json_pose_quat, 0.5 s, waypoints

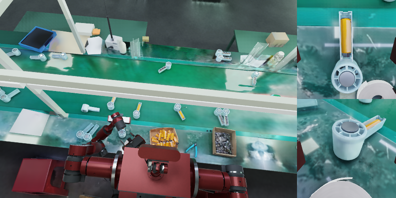R 267 215 84, 59 63 -50, 74 -68 1, 91. L 379 269 122, 21 0 -98, 1 -100 0, 92. Camera -80 43 1406, 47 3 -88, 10 -99 2
{"right": {"position": [0.267, 0.215, 0.084], "rotation": [0.197, -0.791, -0.350, -0.461], "gripper": 0.091}, "left": {"position": [0.379, 0.269, 0.122], "rotation": [0.001, -0.994, -0.006, -0.108], "gripper": 0.092}}

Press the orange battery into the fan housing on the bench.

{"done": true}
